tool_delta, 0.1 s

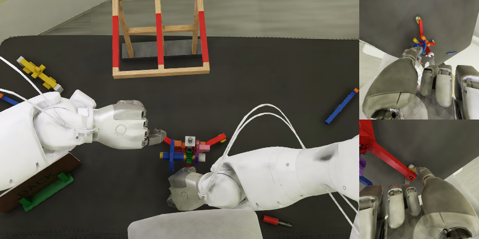R 21 970 124, 2 97 25, 100 0 -6, 29, tips -50 -71 197, -46 -107 197, -28 -73 100, -8 -77 94, 10 -85 84. L -75 779 236, 30 88 36, 94 -34 5, 33, tips -51 72 195, -49 113 193, -28 77 99, -7 79 94, 11 85 83. Camera 1015, 0 95 32, 100 0 0

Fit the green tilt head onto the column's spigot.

R500500489500500500503m500500500 L501497499500500500503t500501500i500500500m500500500r500500500
